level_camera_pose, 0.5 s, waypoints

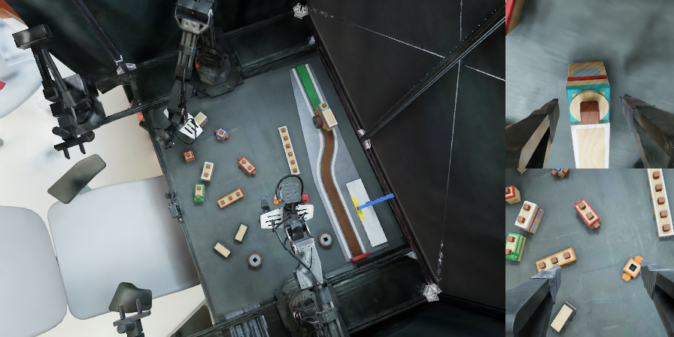R 72 1073 127, -26 72 64, 97 18 19, 62. L -224 1308 412, 1 100 1, -76 0 66, 50. Camera 1349, 1 98 20, 100 -1 0
R518768282474572564597518519062 L444827353501600501424500566050

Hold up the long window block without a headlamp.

R518768282474572564597518519063 L444833353501600500424500565049
